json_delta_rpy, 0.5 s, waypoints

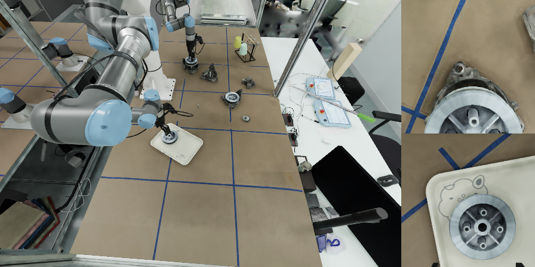R 136 -507 105, 0 0 -100, 76 -66 0, 88. L 254 306 113, 0 0 -100, 38 -92 0, 63. Camera 406 -1131 1004, -2 57 -82, 100 5 1

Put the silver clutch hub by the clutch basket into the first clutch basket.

{"right": {"rotation": {"roll": 0.1, "pitch": 0.0, "yaw": 0.0}}, "left": {"position": {"x": 0.7, "y": 0.1, "z": -6.9}, "rotation": {"roll": 0.1, "pitch": 0.0, "yaw": 0.0}, "grip": 0.26}}
